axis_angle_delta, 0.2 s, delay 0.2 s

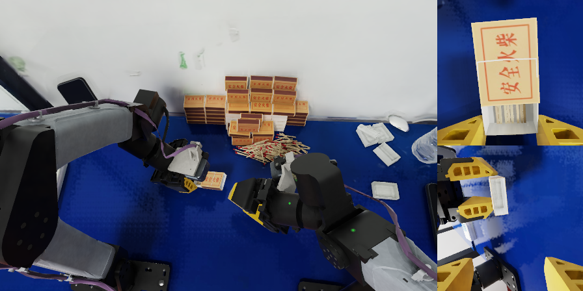R 163 -6 83, 19 80 -57, -17 -54 -82, 50. L 223 103 32, -13 -63 -77, -98 22 -2, 33. Camera 18 -7 630, 44 10 -89, 11 -99 -6

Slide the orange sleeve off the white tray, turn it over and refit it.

right position: 1.6 2.0 0.2; rotation: 0.71 -0.56 -0.42 4.9; gripper: 4.1
left position: -1.5 -1.2 1.4; rotation: -0.73 0.36 -0.59 6.2; gripper: 2.8
